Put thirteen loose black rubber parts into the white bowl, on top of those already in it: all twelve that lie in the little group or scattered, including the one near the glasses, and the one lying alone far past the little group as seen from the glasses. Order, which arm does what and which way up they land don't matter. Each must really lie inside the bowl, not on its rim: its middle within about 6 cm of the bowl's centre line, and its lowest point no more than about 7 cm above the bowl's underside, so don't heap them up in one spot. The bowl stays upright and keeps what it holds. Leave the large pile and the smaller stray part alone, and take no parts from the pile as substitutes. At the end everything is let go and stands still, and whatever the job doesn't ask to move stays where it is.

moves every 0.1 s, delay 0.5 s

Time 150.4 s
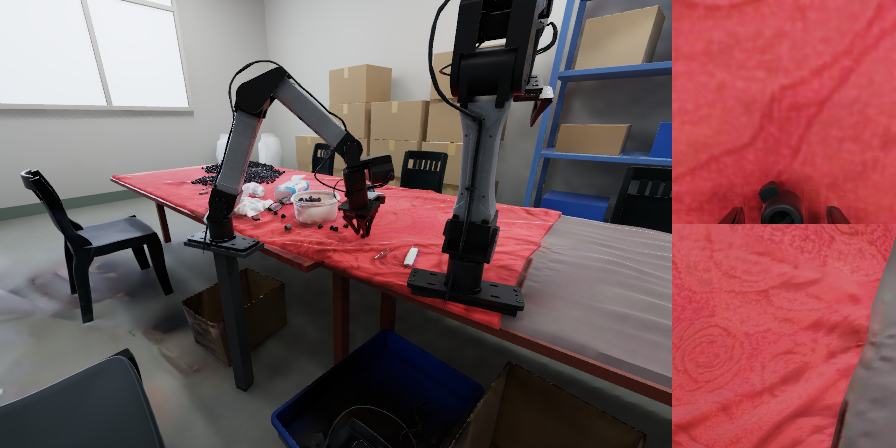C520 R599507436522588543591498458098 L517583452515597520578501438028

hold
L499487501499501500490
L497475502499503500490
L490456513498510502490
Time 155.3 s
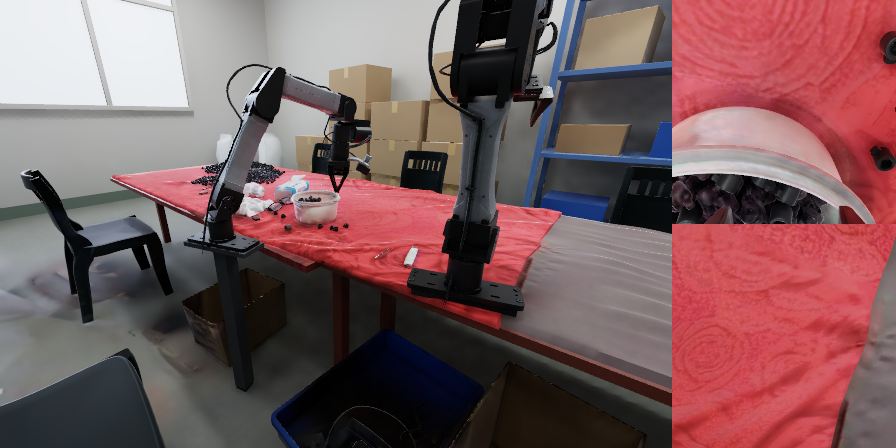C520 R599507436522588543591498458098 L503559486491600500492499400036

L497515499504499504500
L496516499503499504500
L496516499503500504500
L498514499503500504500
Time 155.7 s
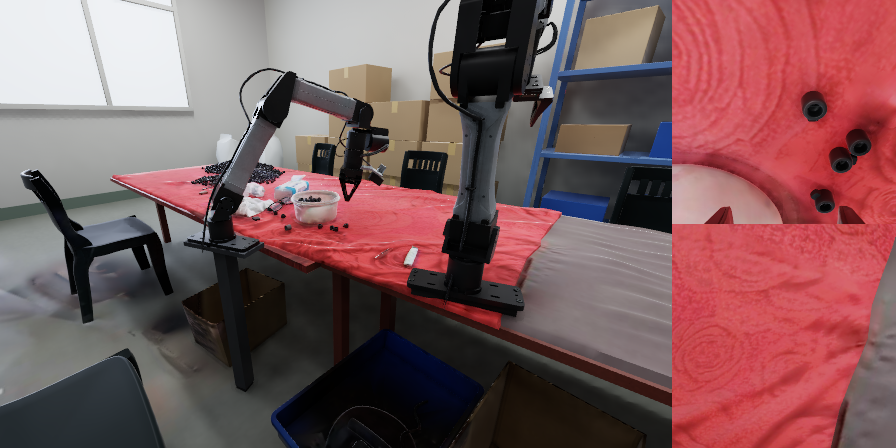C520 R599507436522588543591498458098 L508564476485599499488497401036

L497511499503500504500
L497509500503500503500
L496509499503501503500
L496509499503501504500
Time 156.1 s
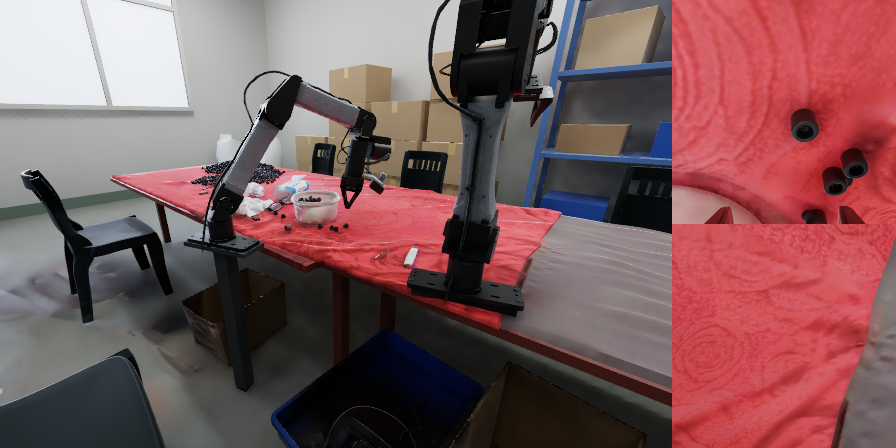C520 R599507436522588543591498458098 L508570475483599499489497401036

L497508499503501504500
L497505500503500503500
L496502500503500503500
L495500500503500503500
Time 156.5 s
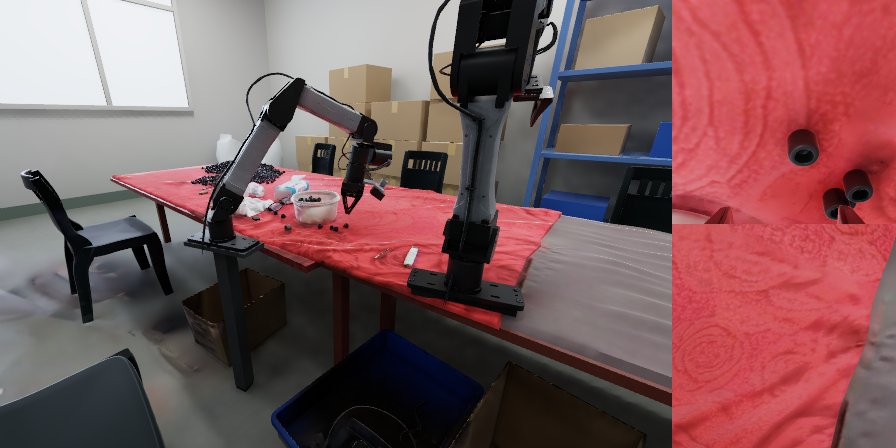C520 R599507436522588543591498458098 L508573475482598499488497401036

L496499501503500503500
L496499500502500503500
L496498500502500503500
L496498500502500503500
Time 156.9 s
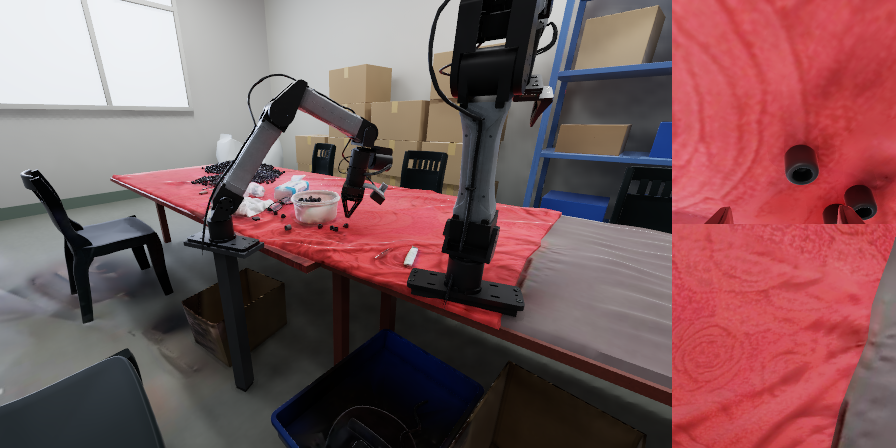C520 R599507436522588543591498458098 L508576474481598500488497401036

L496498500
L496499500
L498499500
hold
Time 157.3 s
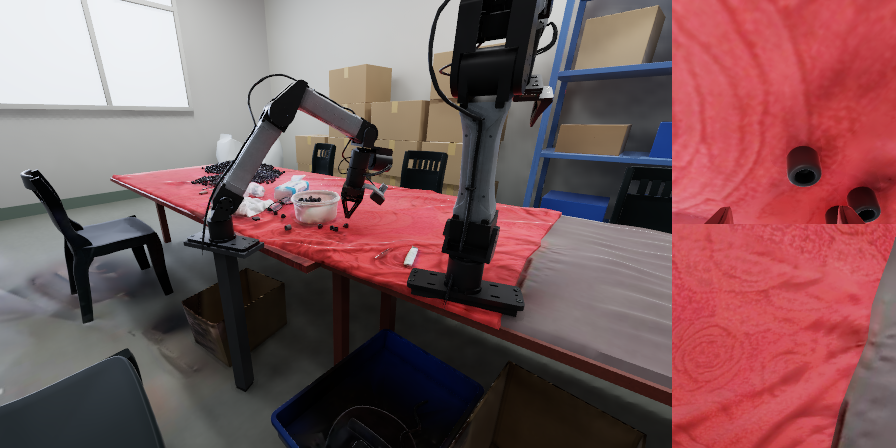C520 R599507436522588543591498458098 L508576475481598501487498401036

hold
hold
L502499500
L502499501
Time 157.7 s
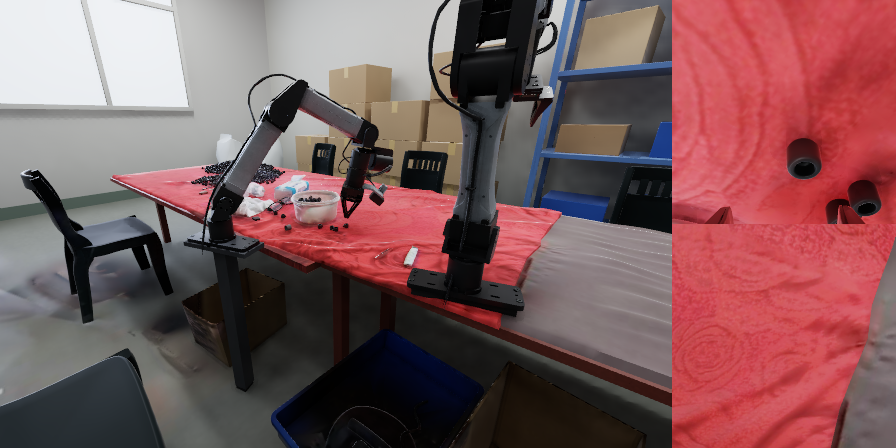C520 R599507436522588543591498458098 L507575475479598502487500401036

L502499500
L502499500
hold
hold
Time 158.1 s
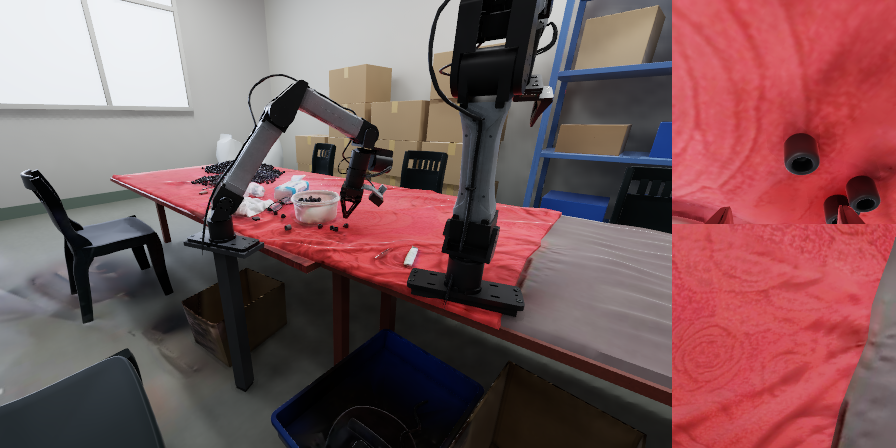C520 R599507436522588543591498458098 L507575475478598502487499401036

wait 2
L500507498
L499513496
L498517494
L496519494
L497517496
L498515499
L497515499
L496515499
L496515499
L496512500500500501491
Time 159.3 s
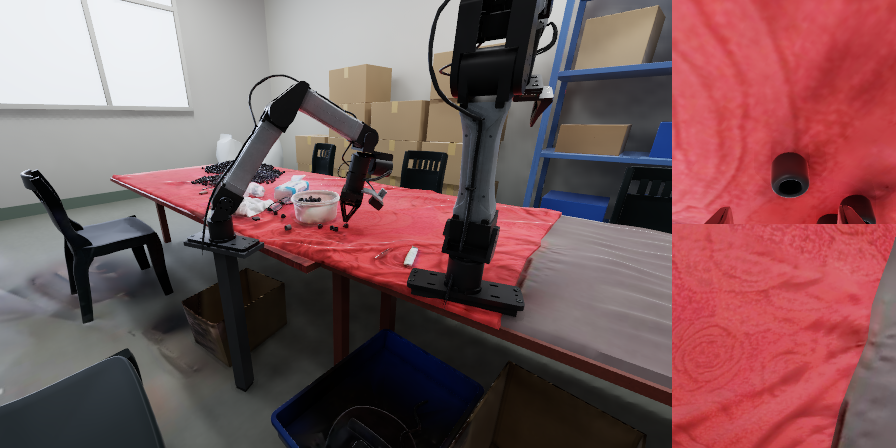C520 R599507436522588543591498458098 L506579473478598502487500401036

L497510500500500501491
L496508500500500501494
L496507499
L496506499
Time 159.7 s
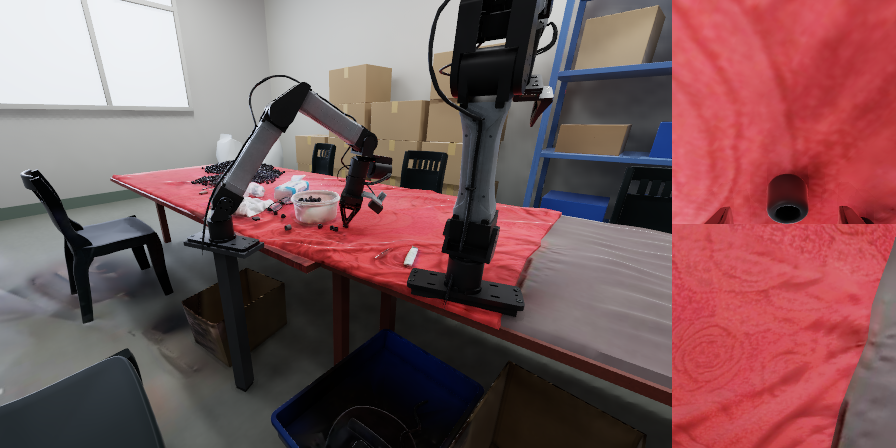C520 R599507436522588543591498458098 L506582473479598503487500401036

L495506499
L496505499499500501473
L498504500499500501473
L499502500500500500488
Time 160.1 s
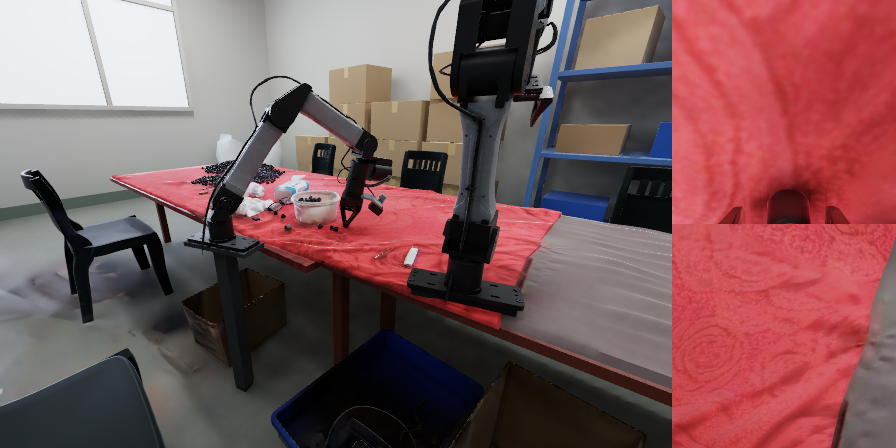C520 R599507436522588543591498458098 L507583473479598503487500401027

L500502501500500500488
L500502500500500500488
L500502500
hold
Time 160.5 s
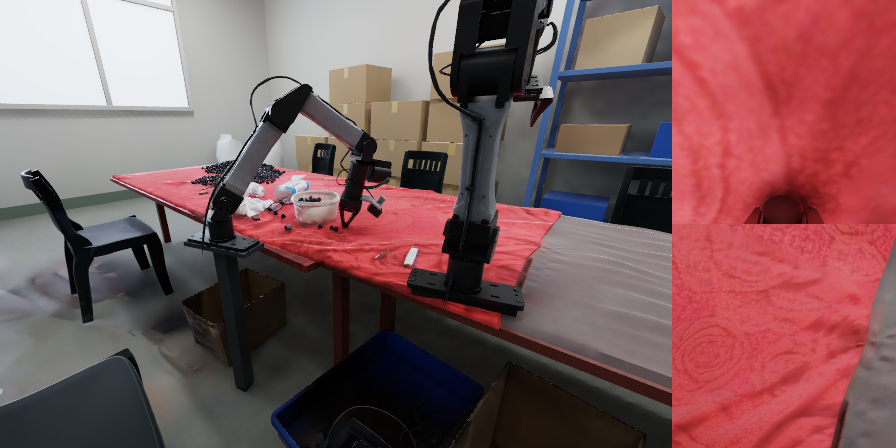C520 R599507436522588543591498458098 L505584473478598502487500401013

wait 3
L500491501500499500490
L501481501
L499460504502494497490
L497439507504490495490
L490424515505486493490
L484413522507484490490
L485432519506488492490
L475443523505488494490
L467452527505488495490
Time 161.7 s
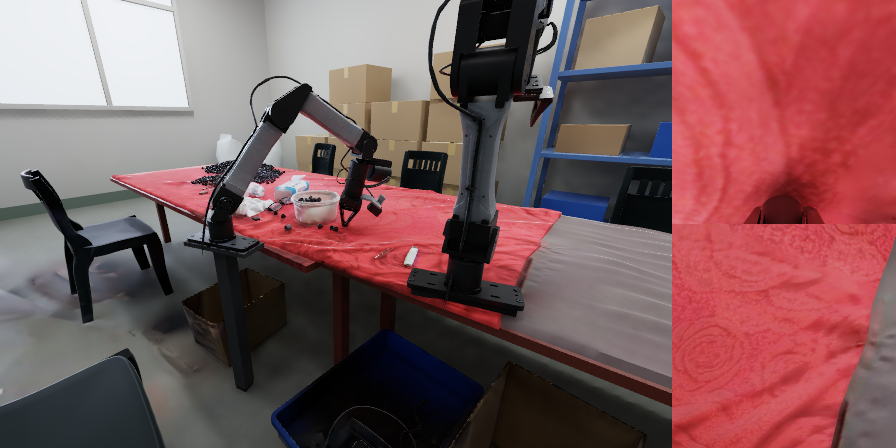C520 R599507436522588543591498458098 L505581473477597502489500401013

L463465532505487495490
L460475534506488493490
L464487529506490494490
L476504523507492493490
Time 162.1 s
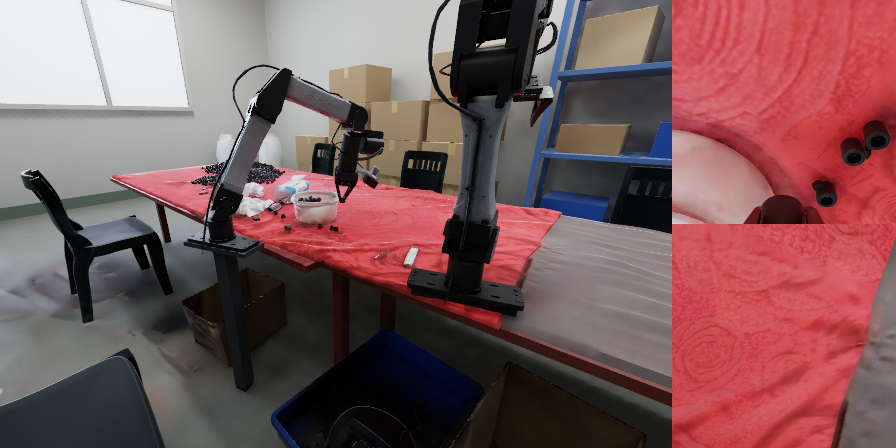C520 R599507436522588543591498458098 L502562480486599505503505400013

L486514521508493492490
L493515518508494491490
L499515517509494490490
L504514517510494490490
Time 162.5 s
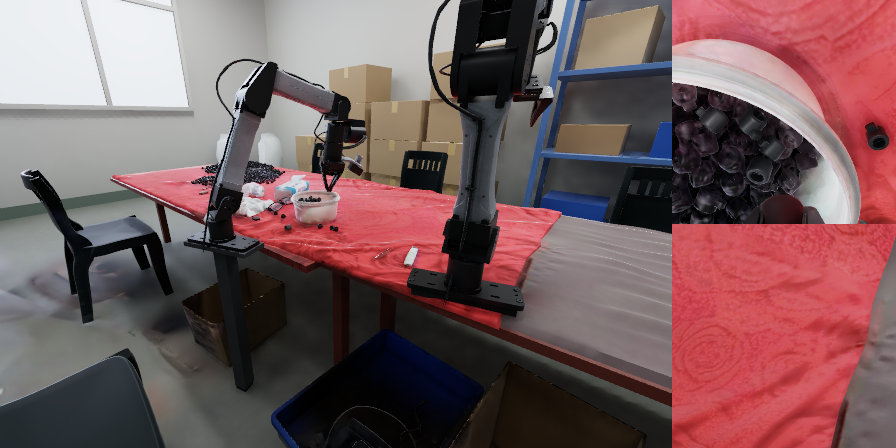C520 R599507436522588543591498458098 L489558490487599505519507402013

L507508514509496491490
L509501513508497492490
L507498512507497494514
L506498512506498495510
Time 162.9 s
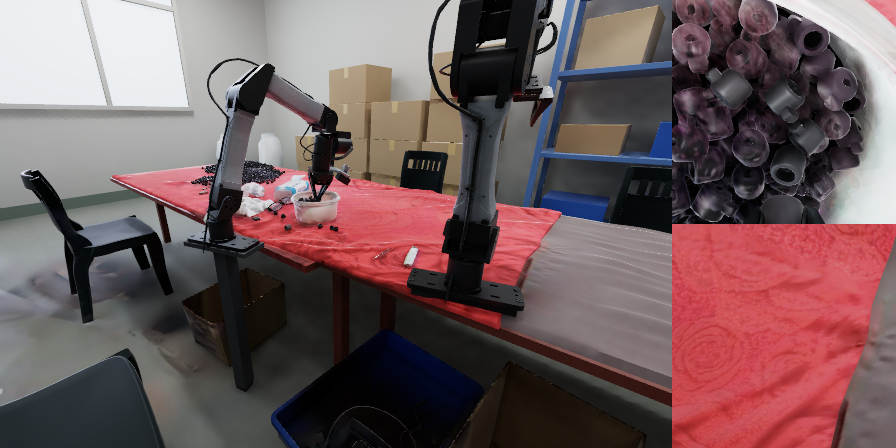C520 R599507436522588543591498458098 L482569493487599505526508404013

L506497511506498495508
L504495509504498497500
L502494508504498498500
L501494507503498498500
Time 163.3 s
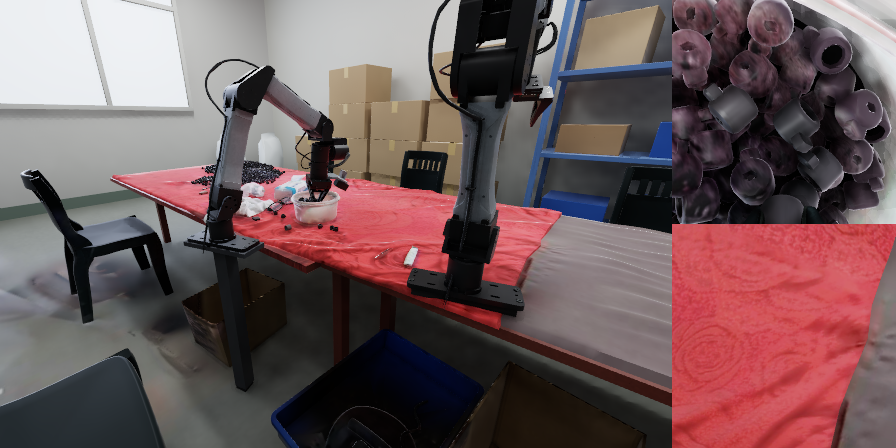C520 R599507436522588543591498458098 L482573493491599508528510405014

L500485505503498498500
L499476503503497498500
L498464497505492494500
L498453492508487490500
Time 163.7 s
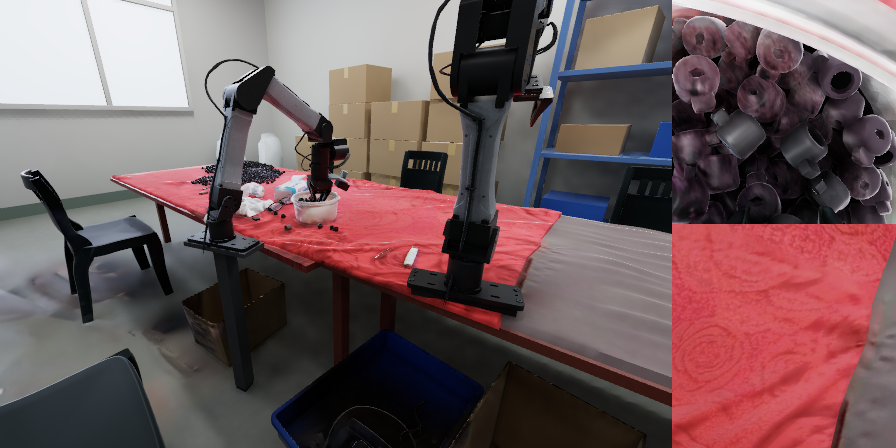C520 R599507436522588543591498458098 L484573494494599510529511405023

L499451483510484486514
L496458473510482485514
L495473463508482486508
L496482461508481486500
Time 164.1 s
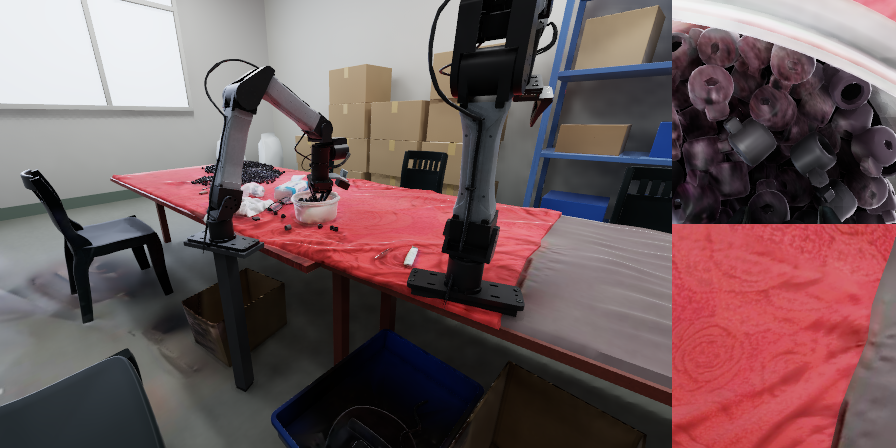C520 R599507436522588543591498458098 L483572495495599512532513406023

L498489462509480485500
L499493464510479484500
L500500467510478483500
L501504470511477482500
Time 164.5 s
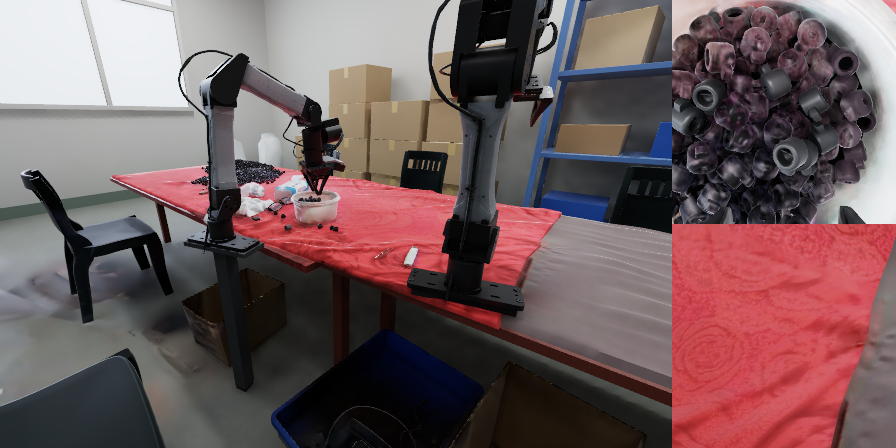C520 R599507436522588543591498458098 L482559489506597522549517414036

L502511475511476481500
L504515480511476480500
L505508491509480484500
L509508500509481484500
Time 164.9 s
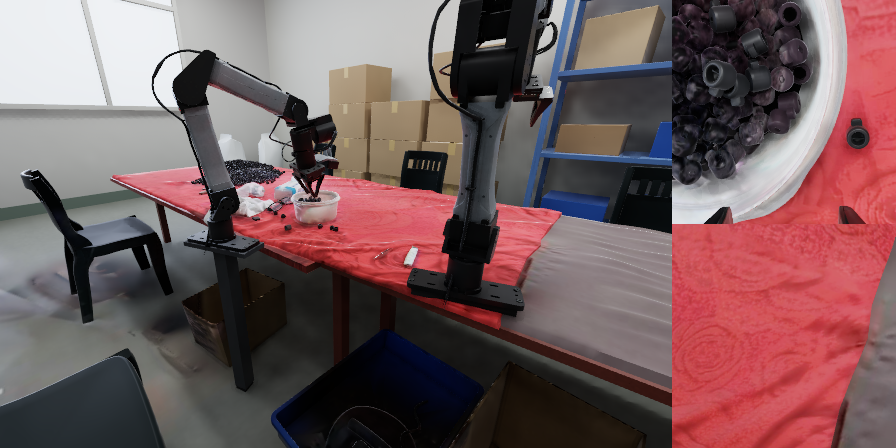C520 R599507436522588543591498458098 L479559475513594532563517424036

L512508504509483484500
L509513503509485486500
L508508502507490490500
L510504506506491490500
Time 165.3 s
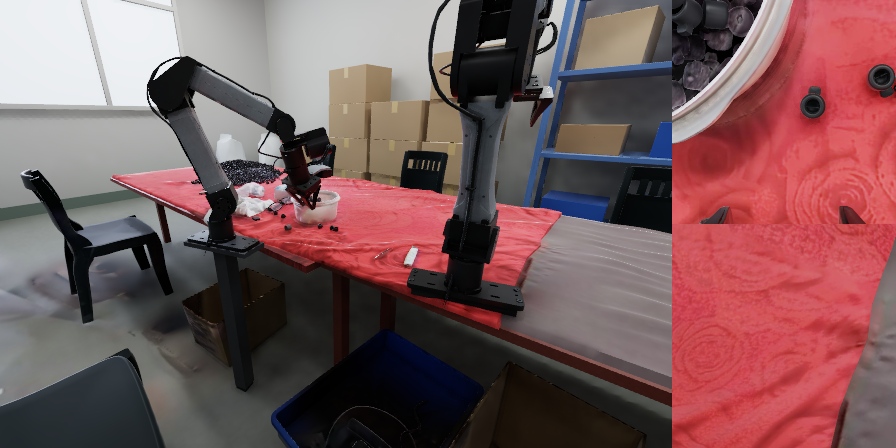C520 R599507436522588543591498458098 L477566465517589542577515438036

L510501509506492490500
L508504508506493492500
L506504507505494493500
L507503506505495494500
